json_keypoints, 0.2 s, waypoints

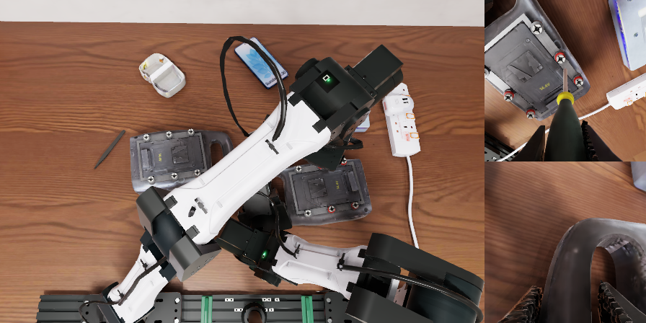R 244 -35 38, 79 -12 -61, 14 -92 36, 34. L 286 -129 230, 11 -24 -96, 87 -45 21, 20. Camera 64 34 792, 33 -1 -94, 0 -100 1
{"right": {"points": [149.7, -20.6, 110.5, 240.1, -9.9, 27.8, 247.7, -59.5, 47.3]}, "left": {"points": [272.2, -100.0, 345.4, 303.1, -138.2, 234.2, 268.3, -120.4, 225.6]}}

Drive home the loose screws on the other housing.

{"right": {"points": [149.6, -20.7, 110.5, 242.4, -25.5, 33.8, 245.3, -44.3, 41.2]}, "left": {"points": [274.8, -101.3, 336.7, 295.0, -133.4, 222.4, 277.6, -124.4, 218.6]}}
